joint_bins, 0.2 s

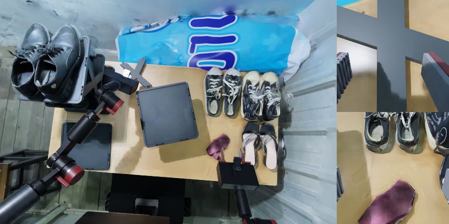R joints 66 -69 -71 -136 27 64 3, 310 -400 194, 78 1 -63, 0 -100 -1, 70. L joints -132 -118 108 -35 15 56 -17, 640 93 80, 46 -16 -87, -33 -94 0, 52. Camera 374 -120 1038, 11 0 -99, 7 -100 0

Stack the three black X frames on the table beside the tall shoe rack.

128 128 128 128 128 128 128 255 121 127 127 133 125 129 128 190
